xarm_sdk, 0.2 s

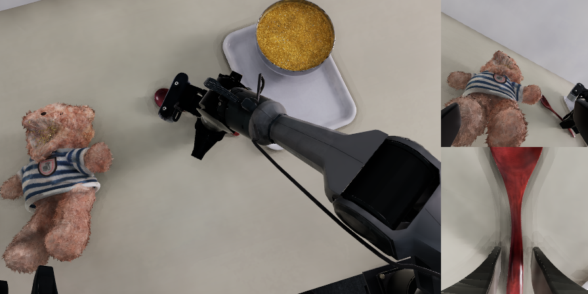R 382 -65 18, 20 2 -98, 74 -66 13, 26. L 177 260 192, 95 -17 -25, 0 -83 56, 99. Camera 153 -9 798, 22 -7 -97, -27 -96 1
right.set_servo_cartesian([382.3, -64.9, 18.4, 172.2, -8.5, 49.2])
right.set_gripper_position(219)
left.set_servo_cartesian([176.6, 260.1, 191.9, 113.8, -52.5, 60.8])
left.set_gripper_position(850)

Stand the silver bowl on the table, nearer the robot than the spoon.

right.set_servo_cartesian([380.6, -65.6, 24.6, 172.3, -8.3, 49.0])
right.set_gripper_position(222)
left.set_servo_cartesian([176.7, 260.1, 192.1, 113.8, -52.5, 60.9])
